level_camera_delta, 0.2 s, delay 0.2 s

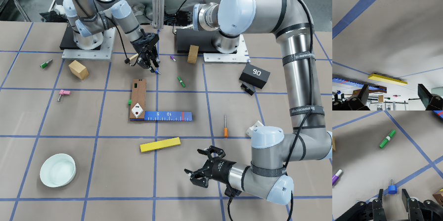R -23 775 701, 46 86 -24, -47 0 -88, 37. L 129 738 223, -63 64 43, -57 0 -82, 87. Camera 803, 4 86 51, 100 -5 0

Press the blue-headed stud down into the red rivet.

R503505498500500500501 L500500500500500500501
